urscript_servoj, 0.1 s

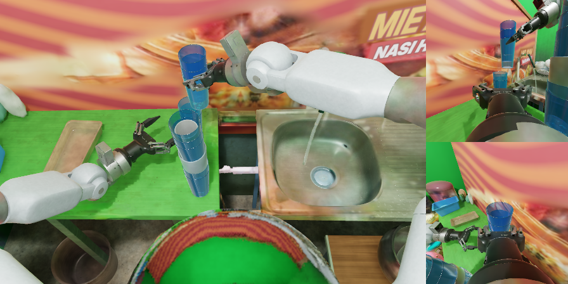R joints -136 -71 93 80 113 -20 0, 672 116 293, 52 64 -56, 77 -63 0, 72. L joints 158 29 -73 -87 -91 -41 13, 622 200 140, 74 -67 -8, -67 -74 0, 101. Camera -7 -1 936, 57 7 -82, 3 -100 -6
servoj([-2.3683, -1.2360, 1.6239, 1.3943, 1.9718, -0.3575, 0.0048]) # right
rq_move(76) # right
servoj([2.7522, 0.5013, -1.2726, -1.5185, -1.5856, -0.7163, 0.2354]) # left
rq_move(1) # left

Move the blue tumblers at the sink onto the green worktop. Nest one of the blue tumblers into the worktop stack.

servoj([-2.3794, -1.2538, 1.6273, 1.3759, 1.9656, -0.3443, 0.0001]) # right
rq_move(118) # right
servoj([2.7359, 0.4680, -1.2625, -1.5429, -1.5708, -0.7099, 0.2421]) # left
rq_move(0) # left
